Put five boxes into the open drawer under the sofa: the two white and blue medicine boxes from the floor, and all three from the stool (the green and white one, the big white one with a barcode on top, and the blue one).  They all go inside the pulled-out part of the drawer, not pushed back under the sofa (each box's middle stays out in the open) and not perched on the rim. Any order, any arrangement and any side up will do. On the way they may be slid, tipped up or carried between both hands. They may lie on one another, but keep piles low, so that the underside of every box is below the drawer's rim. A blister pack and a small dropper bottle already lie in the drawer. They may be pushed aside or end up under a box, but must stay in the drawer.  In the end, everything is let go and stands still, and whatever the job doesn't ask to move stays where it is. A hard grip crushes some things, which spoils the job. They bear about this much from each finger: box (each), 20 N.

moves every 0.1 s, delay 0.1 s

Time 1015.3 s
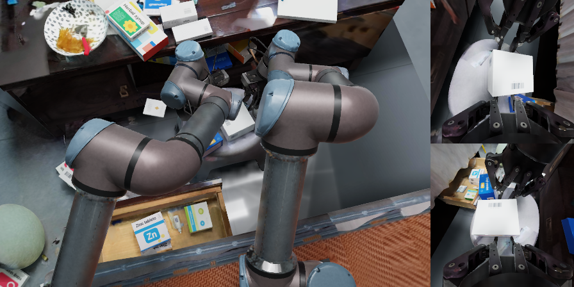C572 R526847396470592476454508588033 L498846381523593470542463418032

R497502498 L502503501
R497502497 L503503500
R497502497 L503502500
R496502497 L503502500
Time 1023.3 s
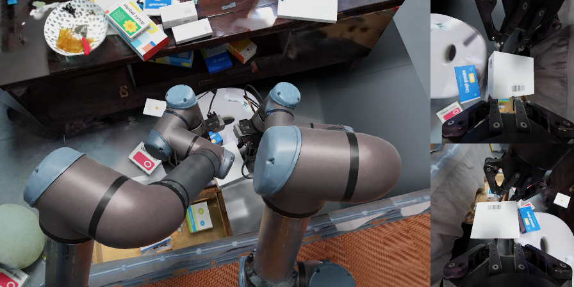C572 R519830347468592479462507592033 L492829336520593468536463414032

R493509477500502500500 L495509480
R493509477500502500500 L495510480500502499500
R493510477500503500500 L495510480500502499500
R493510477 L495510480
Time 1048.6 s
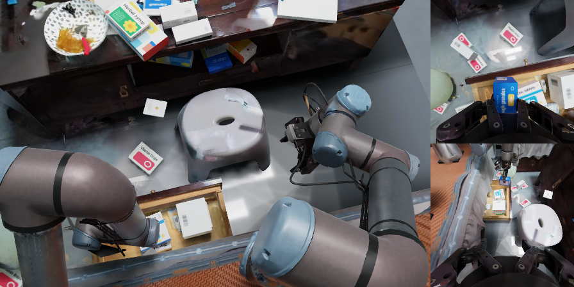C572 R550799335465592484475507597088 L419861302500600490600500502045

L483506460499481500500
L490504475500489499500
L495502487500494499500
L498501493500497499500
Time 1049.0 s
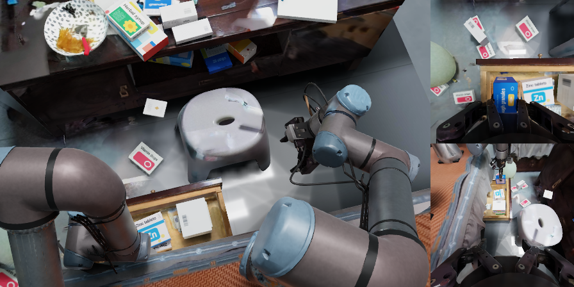C572 R550799335465592484475507597088 L412863289502599490597500523045

L499501497
hold
hold
hold
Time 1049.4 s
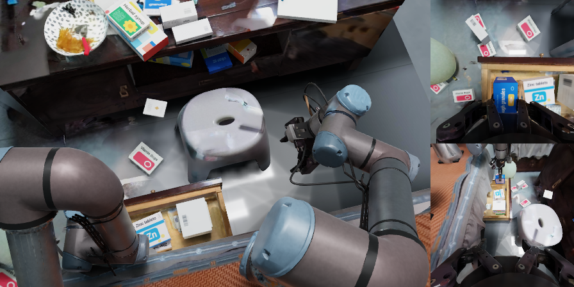C572 R550799335465592484475507597088 L412863288503599490597500525045

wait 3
L500506501
L501512501
L501517501
L501521501
L502523501
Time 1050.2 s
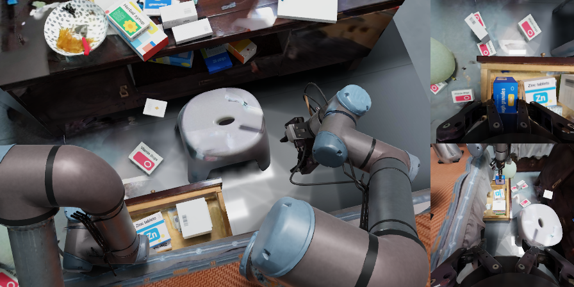C572 R550799335465592484475507597088 L412866287503599490597500525045

L502524501
L502524501
L502522501
L501521500
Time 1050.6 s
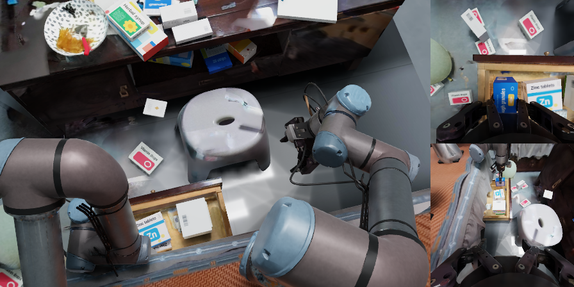C572 R550799335465592484475507597088 L412871288503599490597500525045

L501519500
L501518500
L501517501
L501515501
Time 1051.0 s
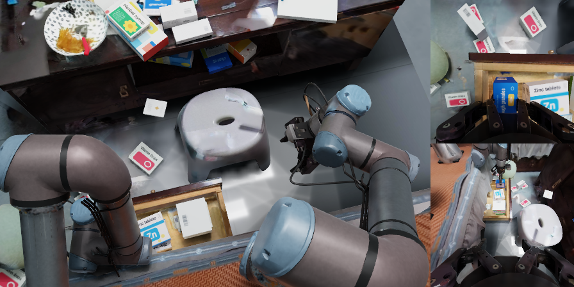C572 R550799335465592484475507597088 L412876287503599490597500525045

L501514501
L501512501
L501511501
L501510501
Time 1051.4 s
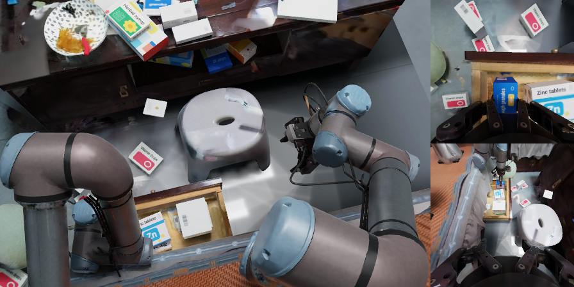C572 R550799335465592484475507597088 L412880288503599490597500525045

L501509501
L501508500
L501507500
L501507500
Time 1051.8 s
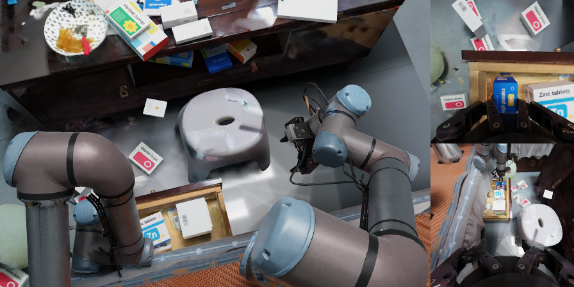C572 R550799335465592484475507597088 L412882288503599490597500525045

L501506501
L501505501
L501505501
L501504501
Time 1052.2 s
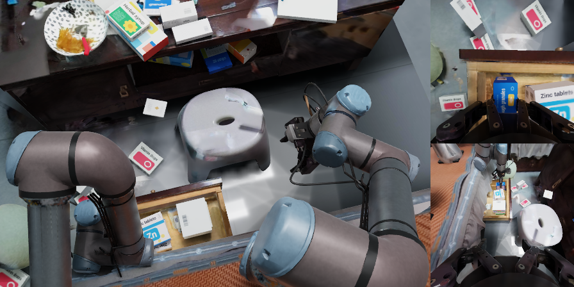C572 R550799335465592484475507597088 L412883288503599490597500525045

L501504501
L501504501
L501504500
L501504500
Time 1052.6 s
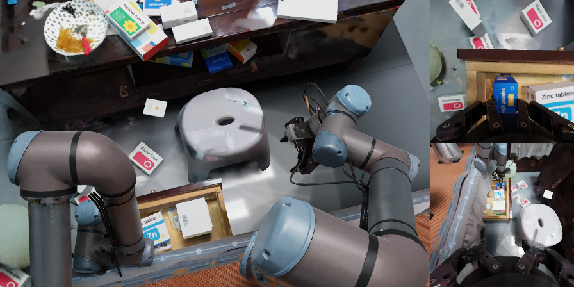C572 R550799335465592484475507597088 L413884288503599490597500525045

L501504500
L501504501
L501504501
L501504501
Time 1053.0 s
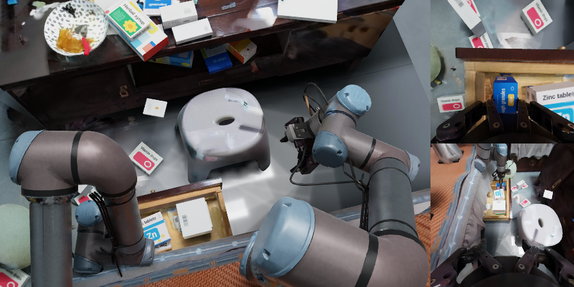C572 R550799335465592484475507597088 L413885288503599490597500525045

L500503501
hold
hold
hold
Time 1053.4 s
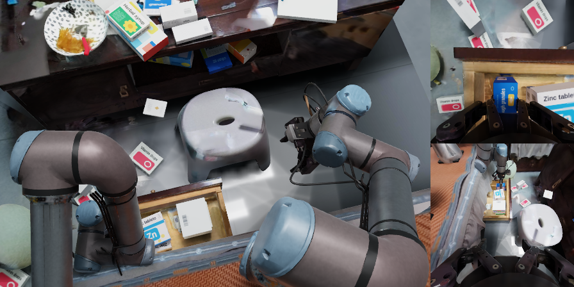C572 R550799335465592484475507597088 L413886288503599490597500525045

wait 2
L500500500500500501513
L500499500500500501513
L500499500500500500513
L501499499500500500513
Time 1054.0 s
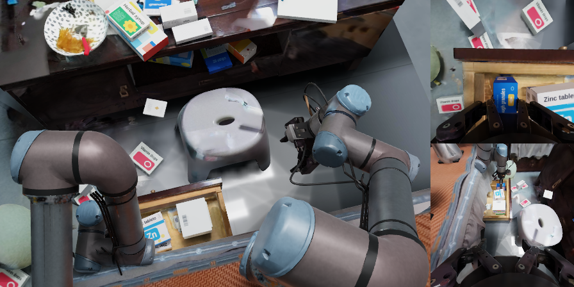C572 R550799335465592484475507597088 L413886288503599490597500525051

L501497499
L501496499
L500482500
L500469501
